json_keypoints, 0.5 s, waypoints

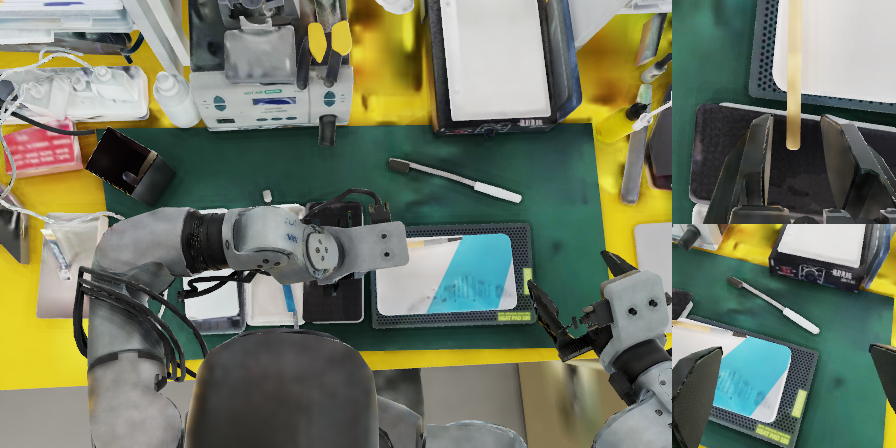R 171 -277 183, 74 32 -59, 38 -93 -4, 82. L 196 -61 48, 8 -45 -89, -99 -15 -1, 27. Camera 134 -5 854, 12 -3 -99, 3 -100 3
{"right": {"points": [82.2, -315.6, 254.0, 151.9, -229.7, 185.1, 190.1, -324.0, 181.5]}, "left": {"points": [186.9, -6.9, 154.2, 172.8, -64.9, 47.4, 219.7, -57.7, 47.9]}}

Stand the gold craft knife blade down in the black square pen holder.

{"right": {"points": [82.2, -315.6, 254.2, 151.9, -229.7, 185.2, 190.2, -323.9, 181.6]}, "left": {"points": [189.9, -9.8, 155.2, 190.9, -69.0, 50.4, 210.6, -65.7, 50.7]}}
